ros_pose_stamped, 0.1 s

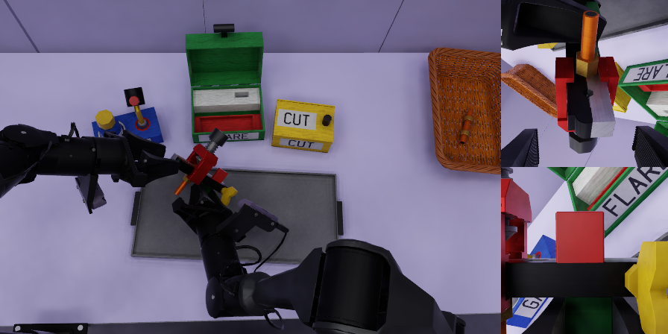R 276 51 80, 89 25 -38, -13 -65 -75, 26. L 299 111 177, 19 -83 -52, 71 49 -51, 56. Camera -4 -6 855, 39 -4 -92, -1 -100 4
right_pose: {position: {x: 0.2757, y: 0.0509, z: 0.0804}, orientation: {x: -0.784, y: 0.271, z: -0.458, w: 0.319}}
right_gripper: {position: 0.0261}
left_pose: {position: {x: 0.2990, y: 0.1112, z: 0.1767}, orientation: {x: 0.299, y: 0.820, z: -0.410, w: 0.266}}
left_gripper: {position: 0.0560}

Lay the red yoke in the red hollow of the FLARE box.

right_pose: {position: {x: 0.2757, y: 0.0511, z: 0.0805}, orientation: {x: -0.784, y: 0.272, z: -0.459, w: 0.319}}
right_gripper: {position: 0.0006}
left_pose: {position: {x: 0.2974, y: 0.1012, z: 0.1639}, orientation: {x: 0.301, y: 0.817, z: -0.414, w: 0.266}}
left_gripper: {position: 0.0572}
